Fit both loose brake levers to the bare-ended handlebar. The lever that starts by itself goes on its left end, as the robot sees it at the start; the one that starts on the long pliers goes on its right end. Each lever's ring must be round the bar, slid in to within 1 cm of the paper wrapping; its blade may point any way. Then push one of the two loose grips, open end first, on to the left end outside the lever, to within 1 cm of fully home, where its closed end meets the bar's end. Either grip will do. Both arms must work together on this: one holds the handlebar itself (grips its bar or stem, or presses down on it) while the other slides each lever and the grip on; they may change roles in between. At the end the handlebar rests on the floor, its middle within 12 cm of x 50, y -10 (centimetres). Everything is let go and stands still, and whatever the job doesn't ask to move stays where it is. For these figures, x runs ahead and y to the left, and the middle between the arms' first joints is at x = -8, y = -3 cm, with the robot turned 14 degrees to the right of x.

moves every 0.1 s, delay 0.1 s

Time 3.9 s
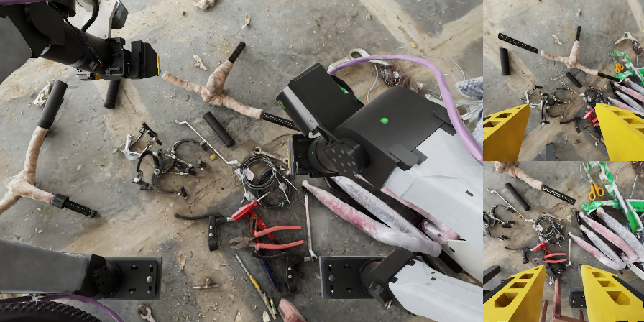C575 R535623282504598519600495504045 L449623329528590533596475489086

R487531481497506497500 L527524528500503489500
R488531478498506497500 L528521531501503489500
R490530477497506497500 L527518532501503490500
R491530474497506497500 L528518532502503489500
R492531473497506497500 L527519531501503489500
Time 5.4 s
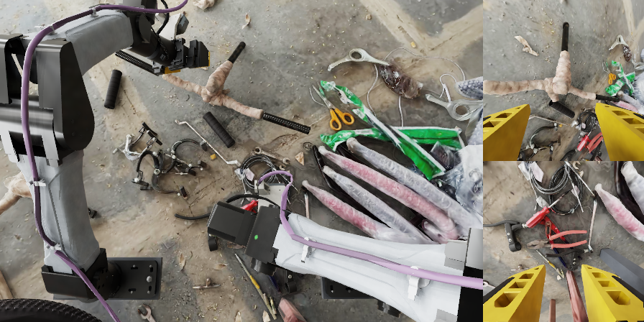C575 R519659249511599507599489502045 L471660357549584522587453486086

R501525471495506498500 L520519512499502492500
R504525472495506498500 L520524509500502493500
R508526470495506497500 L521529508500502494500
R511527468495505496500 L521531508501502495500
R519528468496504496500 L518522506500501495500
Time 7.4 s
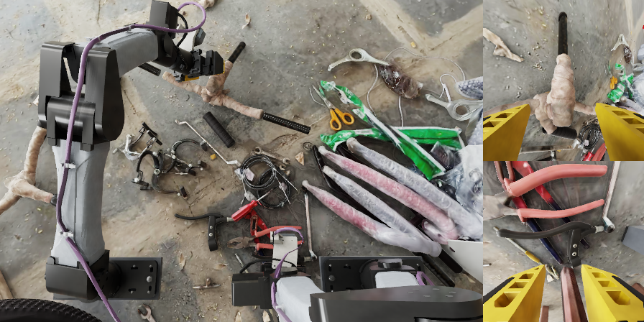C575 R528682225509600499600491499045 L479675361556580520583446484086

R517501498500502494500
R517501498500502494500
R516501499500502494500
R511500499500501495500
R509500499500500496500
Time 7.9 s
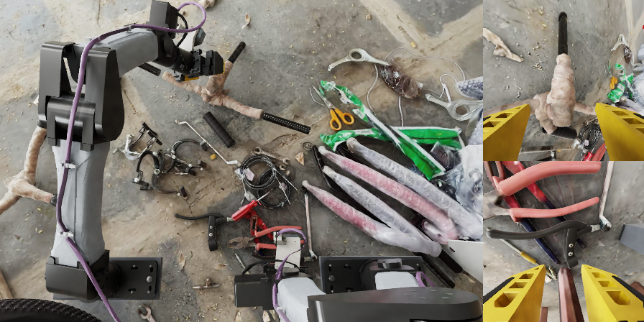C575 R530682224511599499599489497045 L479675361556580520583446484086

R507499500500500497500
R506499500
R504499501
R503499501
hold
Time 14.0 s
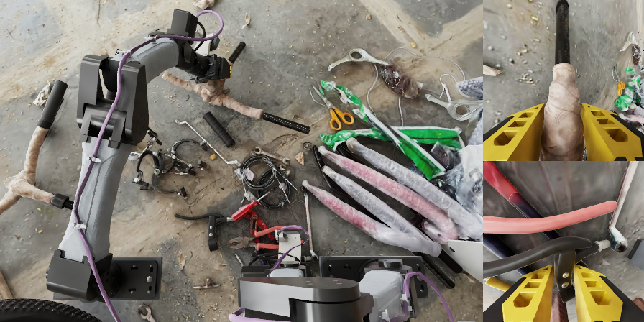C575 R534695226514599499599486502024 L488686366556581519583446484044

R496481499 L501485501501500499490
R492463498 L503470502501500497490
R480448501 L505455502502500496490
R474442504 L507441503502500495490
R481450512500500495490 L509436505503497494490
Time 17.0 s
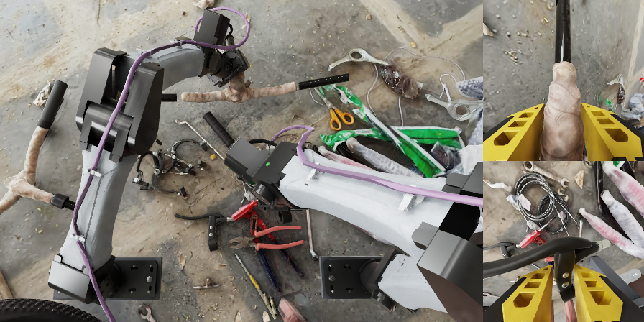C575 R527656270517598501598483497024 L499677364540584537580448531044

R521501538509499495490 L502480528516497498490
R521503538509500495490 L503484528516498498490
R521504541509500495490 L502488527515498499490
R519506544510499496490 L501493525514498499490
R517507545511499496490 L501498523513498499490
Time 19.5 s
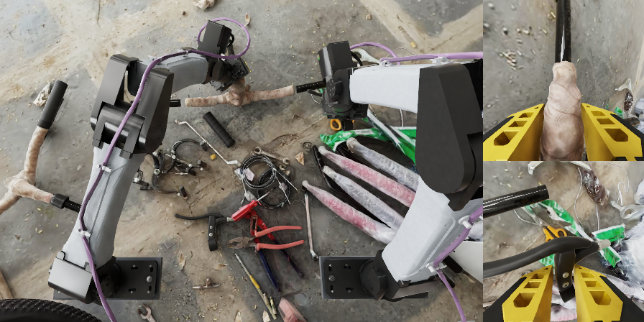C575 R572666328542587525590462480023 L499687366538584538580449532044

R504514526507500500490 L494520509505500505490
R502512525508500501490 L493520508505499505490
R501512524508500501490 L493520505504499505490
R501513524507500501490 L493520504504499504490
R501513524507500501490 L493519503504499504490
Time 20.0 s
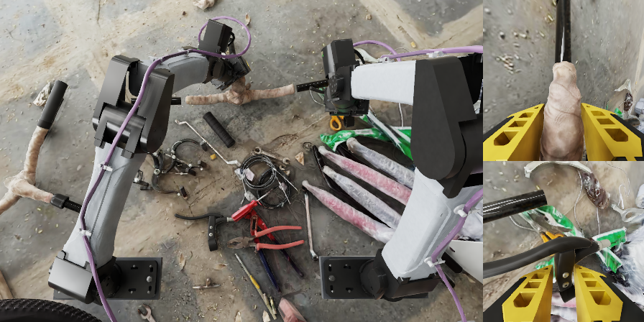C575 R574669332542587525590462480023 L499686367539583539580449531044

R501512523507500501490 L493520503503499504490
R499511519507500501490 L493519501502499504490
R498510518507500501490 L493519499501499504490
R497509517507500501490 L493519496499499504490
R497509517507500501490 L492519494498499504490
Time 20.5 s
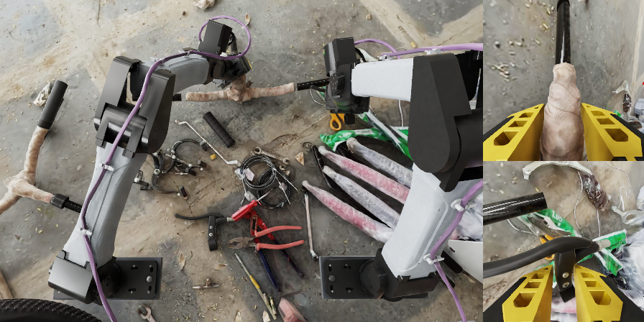C575 R575670334543587525590461481023 L500686370539581543580447527044

R497508516507500501490 L492519493497498504490
R497508517507501501490 L492519492497499504490
R497507515507501501490 L492519492497499504490
R498503513507501501490 L492519492497499504490
R498499511506500501490 L492519492497499504490
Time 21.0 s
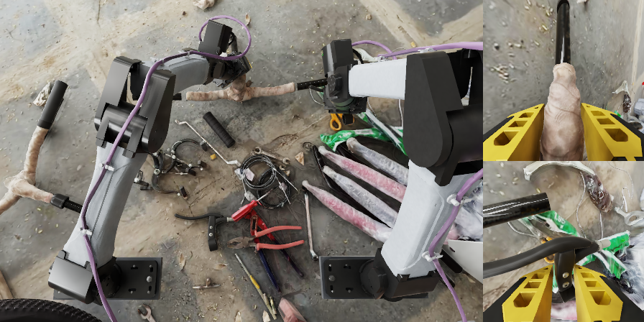C575 R575672336542587526590462480023 L500686370539581544580446527044

R498497508505500501490 L492519492497499504490
R499499503 L492519492497499504490
L492519492497499504490
R500500498 L492519492497499504490
R500501496 L492519492497499504490
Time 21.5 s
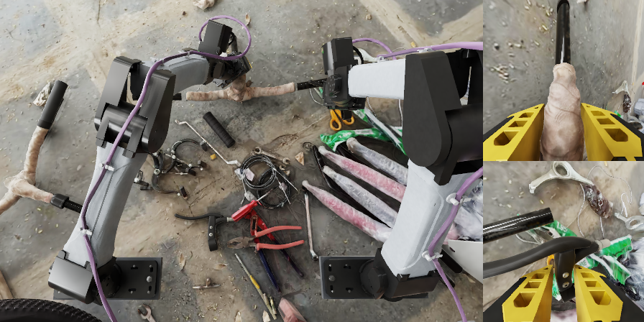C575 R575672339542585531591464478023 L500686370539581544580446527044

R500501496 L492519492497499504490
R500501496 L492519492497499504490
R500501496 L492519492497499504490
R500501496 L492519492497499504490
R500501497 L492519492497499504490
L492519492497499504490
L492519492497499504490
L492519492497499504490
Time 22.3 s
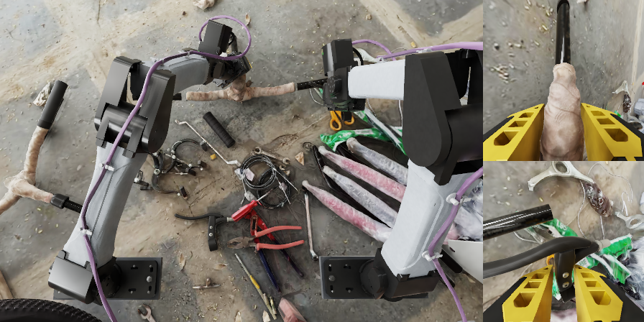C575 R575672338542585531591463478023 L500686370539581544580446527044

R505497506502506502490 L492519492497499504490
R510495512505513503490 L492519492497499504490
R514493519508518505490 L492519492497499504490
R517493524509521506490 L492519492497499504490
R518497521508522506490 L492519492497499504490
R518500517507522506490 L492519492497499504490
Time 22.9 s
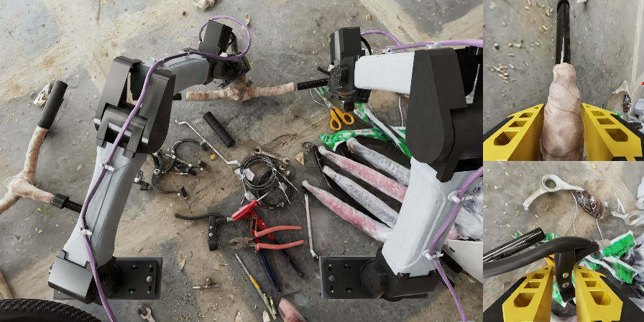C575 R578669344543584533588471462023 L500686370539581544580446527044

R517501515506523506490 L492519492497499504490
R517500516507523506490 L492519492497499504490
R519500518507523505490 L492519492497499504490
R519500518506522505490 L492519492497499504490
R515502512504517504490 L492519492497499504490
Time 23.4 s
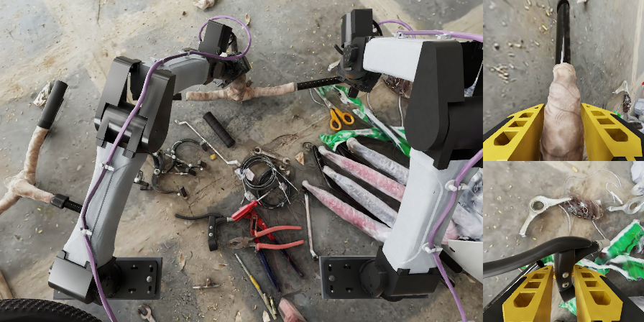C575 R584667353544584531576483437023 L500686370539581544580446527044

R512506509504517504490 L492519492497499504490
R510509507504518504490 L492519492497499504490
R507510507503515503490 L492519492497499504490
R505511504501511501490 L492519492497499504490
R503511501499507500490 L492519492497499504490
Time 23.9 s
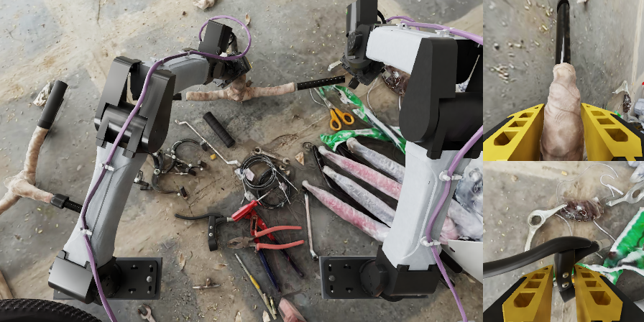C575 R587668358545584530564493423023 L500686370539581544580446527044

R502512501498504499490 L492519492497499504490
R502512502498503499490 L492519492497499504490
R501512502498502499490 L492519492497499504490
R500511503 L492519492497499504490
R500510503 L492519492497499504490
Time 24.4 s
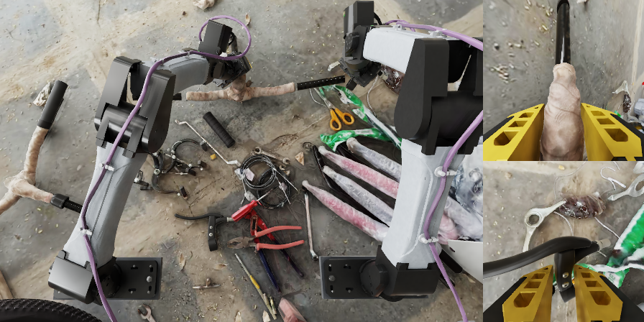C575 R587671359545585528561493421023 L500686370539581544580446527044

R500507503 L492519492497499504490
R500505502 L492519492497499504490
R500503502 L492519492497499504490
R500503501 L492519492497499504490
R500503501 L492519492497499504490
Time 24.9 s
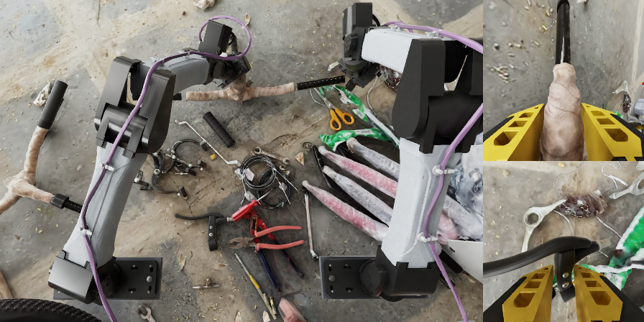C575 R587672359545585528561493421023 L500686370539581544580446527044

R501503500 L492519492497499504490
R502503499 L492519492497499504490
R502502498 L492519492497499504490
R502500498 L492519492497499504490
L492519492497499504490
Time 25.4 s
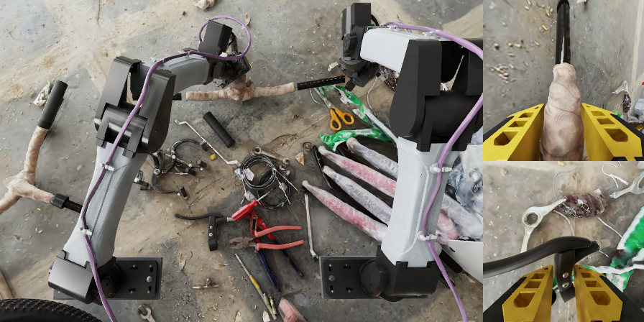C575 R587674360546585526560492421023 L500686370539581544580446527044

L492519492497499504490
L492519492497499504490
L492519492497499504490
L492519492497499504490
R496499502 L492519492497499504490
R492499504 L492519492497499504490
R491499505 L492519492497499504490
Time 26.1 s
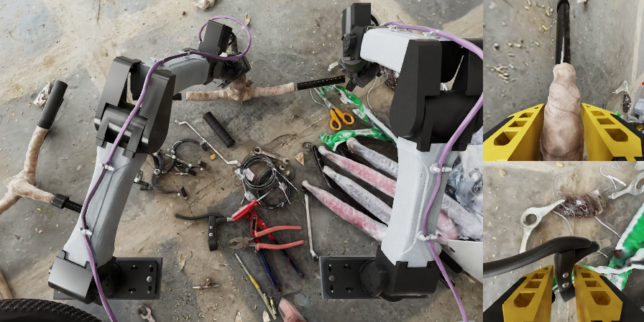C575 R588673360547585526560492420023 L500686370539581544580446527044

R488500507 L492519492497499504490
R487501507 L492519492497499504490
R489501505 L492519492497499504490
R490501505497496498490 L492519492497499504490
R491500506494491497490 L492519492497499504490
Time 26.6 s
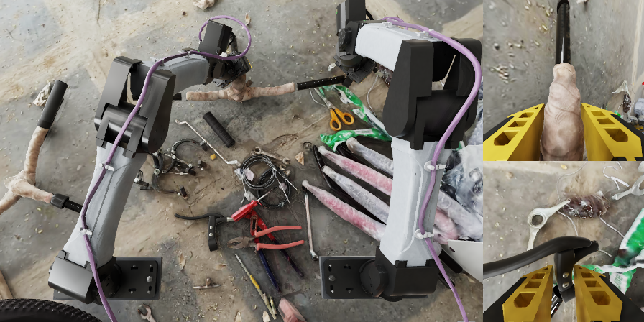C575 R585673362547584526560492420023 L500686370539581544580446527044

R492500507494491497490 L492519492497499504490
R490501508492485496490 L492519492497499504490
R487501510490481495490 L492519492497499504490
R485502510488476494490 L492519492497499504490
R483503510487474493490 L492519492497499504490
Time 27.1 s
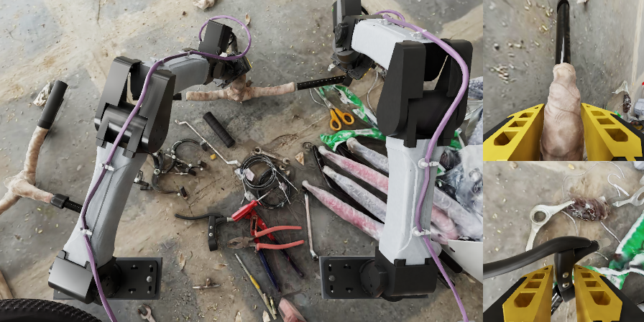C575 R584673364548584524568482429023 L500686370539581544580446527044

R481504508487474494490 L492519491497499504490
R480505506487475495490 L492519491497499504490
R482505504490479497490 L492519491497499504490
R482506503490480498490 L492519491496499504490
R482507502490481499490 L492519491496499504490
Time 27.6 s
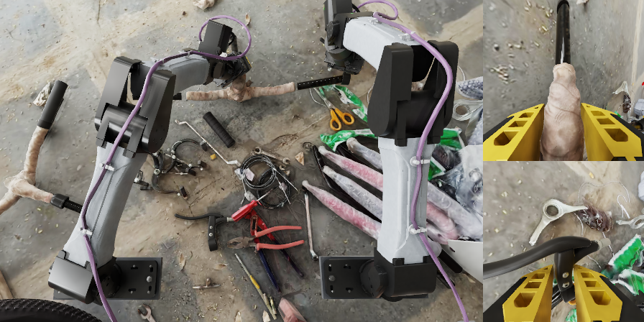C575 R580673366548584525581468450023 L500686370539581544580446527044

R481507501490481499490 L492519491496499504490
R480507501491483500490 L492519491496499504490
R481507500492486501490 L492519491496499504490
R481507500493487502490 L492519490496499504490
R481507500494489502490 L492519491496499504490
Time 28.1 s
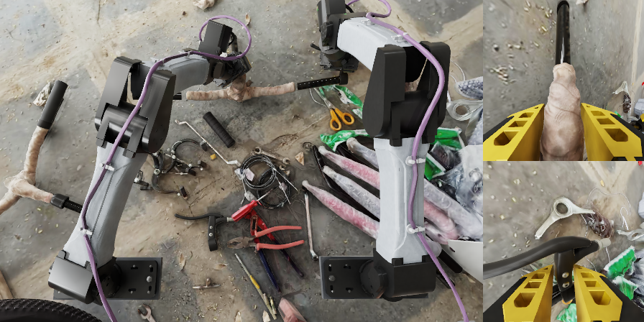C575 R577674367548584525586462466023 L500686370539581545580446527044

R484506500495491503490 L492519491496499504490
R486506500496493503490 L492519490496499504490
R488505500497494503490 L492519491496499504490
R489505500497495504490 L492519490496499504490
R489505500497495504490 L492519490496499504490
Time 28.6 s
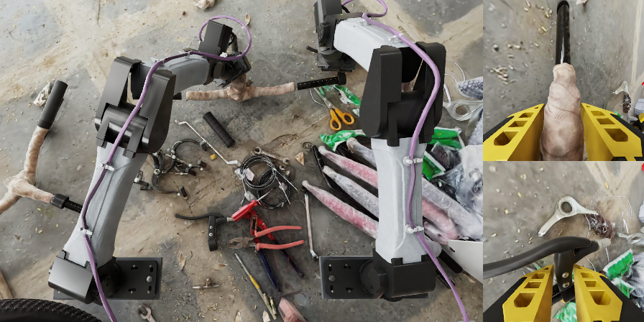C575 R575674367547584525587460471023 L500686370539580545580446527044

R489504500497495504490 L492519490496499504490
R491504500498496503490 L492520490496499504490
R493503500499497502490 L492519490496499504490
R496502500 L492519490496499504490
L492520490496499504490
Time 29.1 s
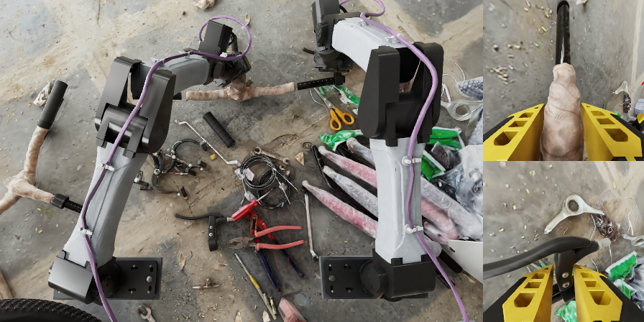C575 R573675367543586525589462475023 L500686370539580545580446527044

L492519490496499504490
R502501499 L492519490496499504490
R502501499 L492519490496499504490
R502501499 L492519490496499504490
R502501499 L492519491496499504490
R502501499 L492519490496499504490
R502501499 L492519490496499504490
R502501499 L492519490496499504490
R501501499 L492519490496499504490
R501501499 L492519491496499504490
L492519490496499504490
L492519491496499504490
L492519490496499504490
R499500499 L492519490496499504490
R496500500 L492519490496499504490
R488502499 L492520490496499504490
R480503498 L492519490496499504490
R472505498 L492519490496499504490
R467506498 L492519490496499504490
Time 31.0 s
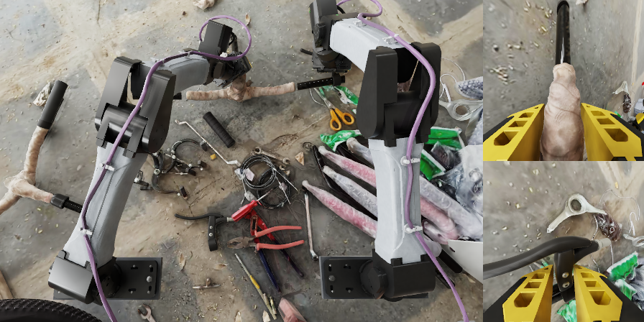C575 R570676366543586526589462476023 L500686370539580545580446526044

R466505499 L491519490496498504490
R466505498 L491520490495498504490
R466505498 L491520489495498504490
R466505498500502502490 L491520488494498504490
R465505498500502502490 L491520488494498504490
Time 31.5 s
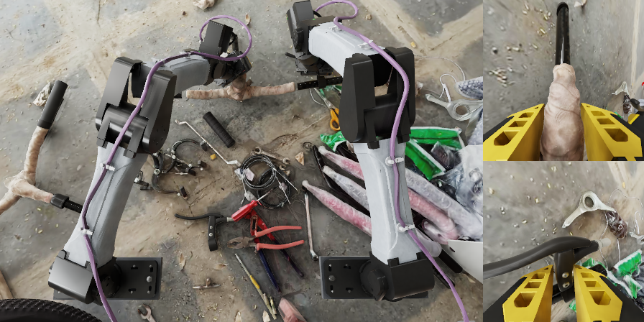C575 R560678366545586526589460477023 L500686371539580546580446526044

R464505497500502502490 L491520487494498504490
R464505496500502503490 L491520487494499504490
R465505496500502503490 L491520486493499504490
R468505496500501504490 L491520485493499504490
R474503496501501504490 L491520485492499504490
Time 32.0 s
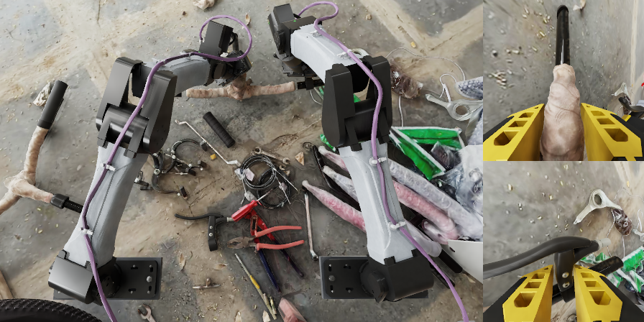C575 R552679366547585525588459476023 L500686372539579547580446525044

R476503496500501504490 L491520485492499503490
R478504496500501504490 L491520485492499503490
R482503497500501503490 L491520484492499503490
R482503497500502503490 L491520484492499503490
R480503497499501503490 L491519485492499503490
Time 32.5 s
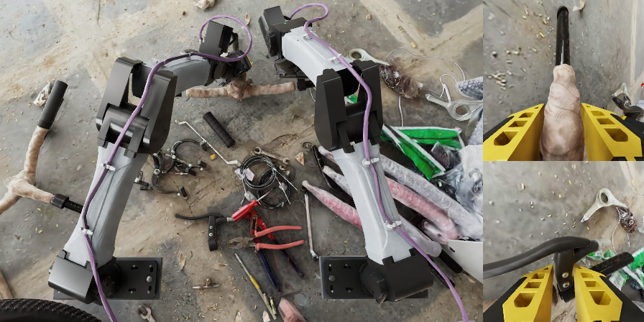C575 R547680365545585526588460476023 L500686372539579548580446525044

R480503496499501503490 L492519485492499503490
R482503495499501503490 L492519485492499503490
R485502496500501503490 L492519485492499503490
R488501497500501503490 L492519485492499503490
R488501497500501503490 L492519485492499503490
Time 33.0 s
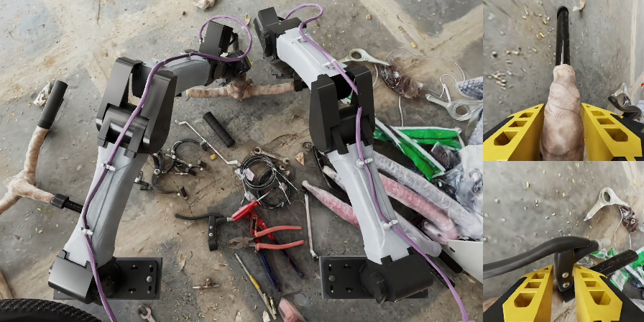C575 R545681365546585526588460476023 L500686372539579548580446525044

R488501497500501503490 L492519485492499503490
R489501497500500503490 L492519485492499503490
R489501497500500503490 L492519485492499503490
R489501498 L492519485492499503490
R490501498 L492519485492499503490
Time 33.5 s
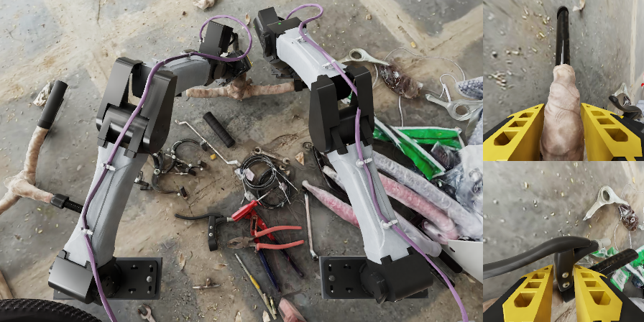C575 R545681365546585525588460474023 L500686372539579548580446525044

R495501499500499501490 L496509493496499502490
R501501500500500500490 L500500501500500500490
R501501500500500500514 L500500501500500500536
R500501500500500500510 L500501500500500500536
R500501500500500500508 L500500500500500500532
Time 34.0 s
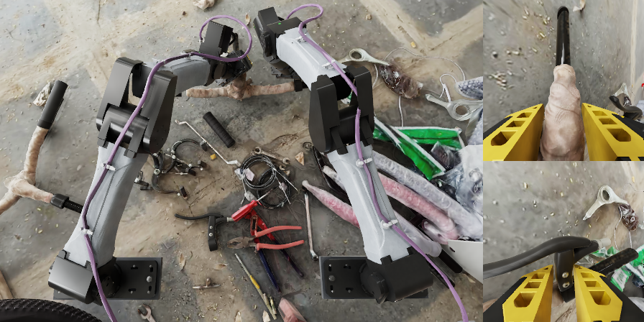C575 R544681365545585525588461474028 L500687372538579548580446525062

R507499501 L502497499
R517498503500501497500 L502497498
R522498505500502496500 L502497498
R521498504500502496500 L502497498
R515480502500501496500 L494479487
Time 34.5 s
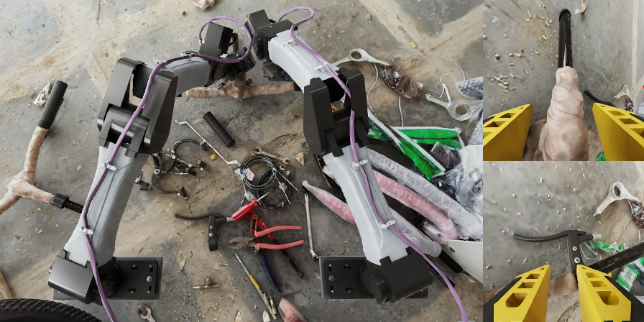C575 R539682364542587526590464475032 L499687373537579549581447525078

R506462498500500496500 L485462476
R500459496500496497500 L482452468
R497456498501492498500 L484445469
R497454502503489499500 L490446474
R495456509505485501500 L499442476502502498500
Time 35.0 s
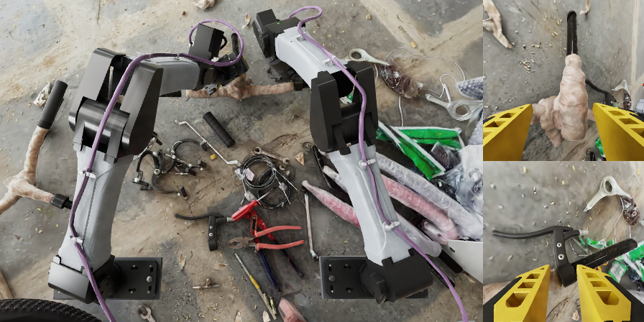C575 R544679360545587520589459478032 L493680363535581547581449528079

R494460513507482503500 L504437476503502497500
R493462515507480504500 L508435477504502497500
R494463517508479505500 L507445470503503499500
R497464519508478506500 L508457462501504501500
R499465519508479506500 L506469458499504503500
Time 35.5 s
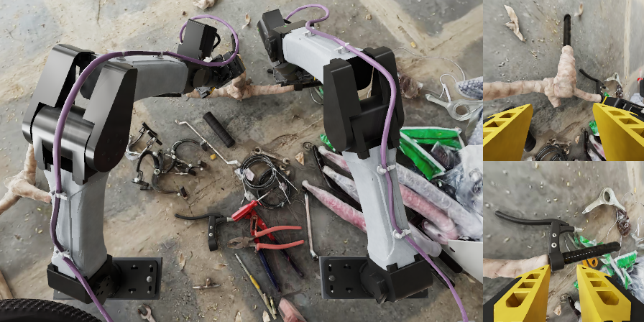C575 R545675357541588525591458497032 L491667352536582546582449527079

R500466519508479507528 L503476457499504504500
R499467519508479507528 L499479457499504505500
R498468517508478507515 L497480456499505505500
R497468518509478507500 L498480457500506506500
R496468518509477507500 L498480456500506506500
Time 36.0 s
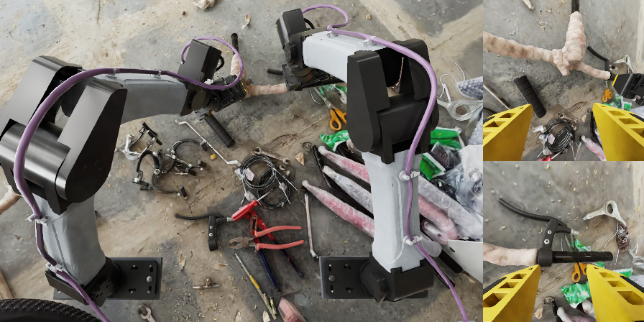C575 R550673356531590531591463517059 L491666334532587538586456527079

R496468519509477506500 L498482455500507506500
R496468519509477506500 L497483455500507507466
R496469518509477506500 L496485455500507507466
R496468517509477507500 L496486454500506507481
R496468517509477507500 L495487453499506507500
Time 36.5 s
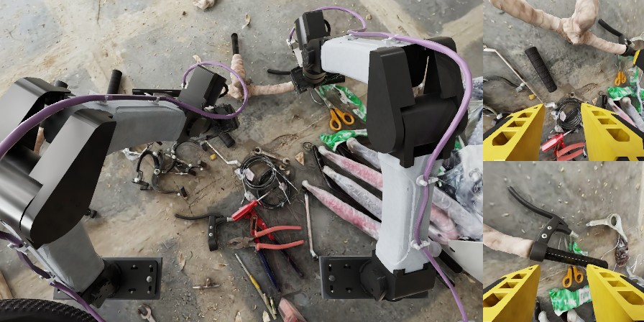C575 R553673355520592535587467537059 L490666316527591531591465522046

R495467517509477507500 L495488453499506507500
R495467517509476506500 L494489454499505507500
R495468516509476506500 L493490453498505507500
R495468514509476506500 L492491453498504507500
R496468514509476506500 L491492453497503507500
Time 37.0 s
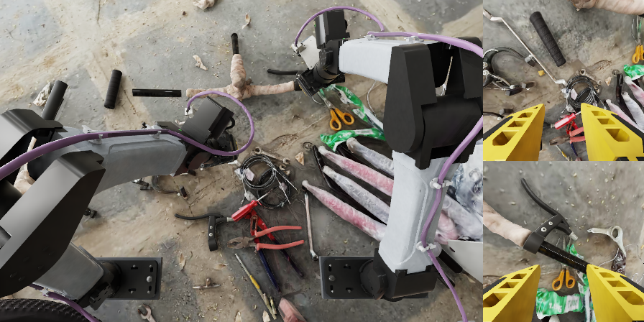C575 R557673355508593536578472556059 L489667298521594525596474514045

R496468513509476506500 L490493452497502507500
R495467514510476506500 L490493452497502507500
R495468513510476507500 L489494451497502507500
R495468513510476507500 L488494451497502507500
R496468512509476506500 L487495451497501508500
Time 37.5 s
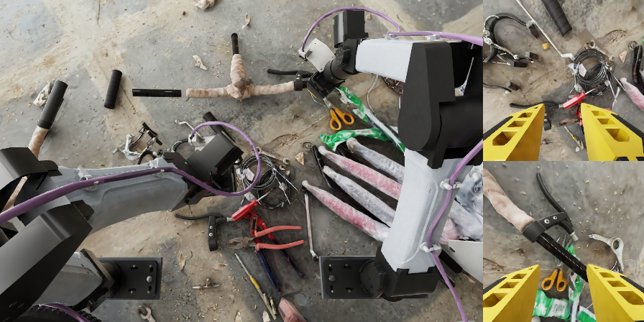C575 R560672355496594535565476572059 L488667280515597519598483508045

R496468511509475506500 L487496452497501508500
R496468510509475506500 L486496452496501508500
R495468509508475506500 L484497452496500508500
R496467509507476506500 L483497452496500508500
R496467510507474506500 L482504453496500509500
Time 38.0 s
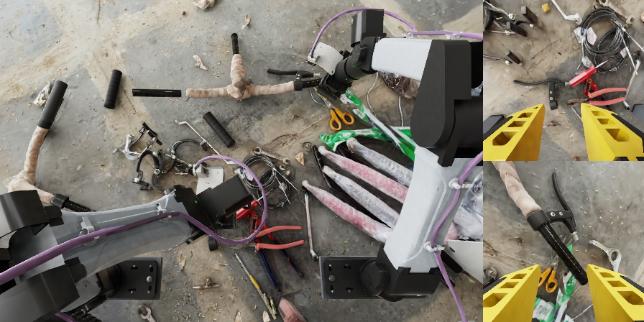C575 R563672354484593533548478585059 L487668261508599513600491501045

R498469509507472507500 L482510456496500509500
R496475506505476506500 L482509468498499508500
R495481502504478506500 L483518483499497507500
R493487499502479506500 L485523495500496505500
R491491497501481506500 L489525501501497503500
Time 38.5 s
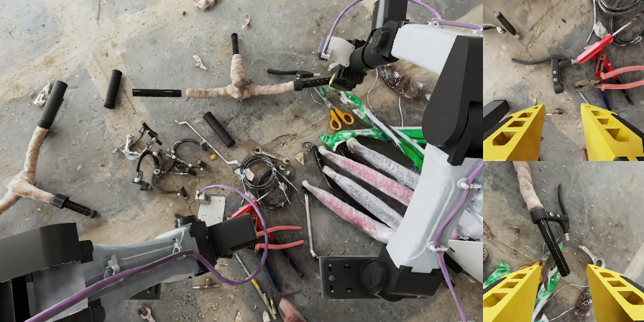C575 R567665357474591532529475593059 L485673248501600508600500497045

R493494497501483506500 L494521503
R493495496500486506500 L498515505502498498500
R492495498501488506500 L499509505502498497500
R494493498501485506500 L497503503502499498500
R496493498501481507500 L496499501
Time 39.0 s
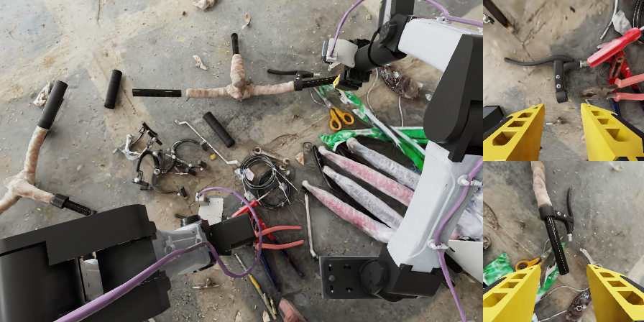C575 R568665356469591527516477596059 L483682248499600508600501499045

R498493498500480507500 L495498500
R499493495500479507500 L493498500
R497494491499478507500 L492498499
R496494490499477507500 L493498499
R493494491499482507500 L497497501
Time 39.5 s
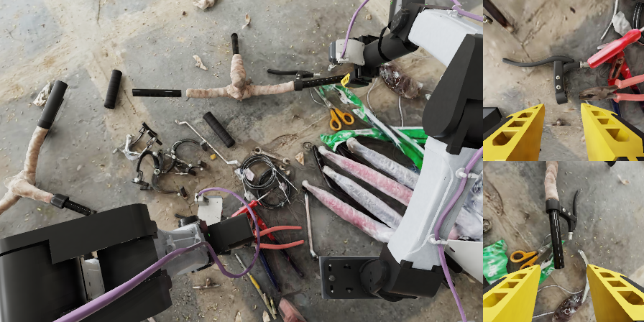C575 R572664357463591521497477597059 L483682248500600508600500499045

R490494491499488507500 L500497501
R488494491498492507500 L501497501
R488494495499494507500 L501497501
R489493497500496507500 L500498500
R489494498500496507500
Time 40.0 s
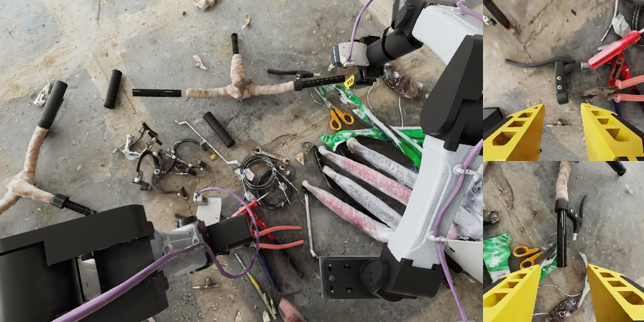C575 R572664356460591515487478597060 L483682249500600509600500499045

R491495498500497506500 L498500499
R494496499500498504500 L498500499
R496498499 L498500499
L498500499
L498500499
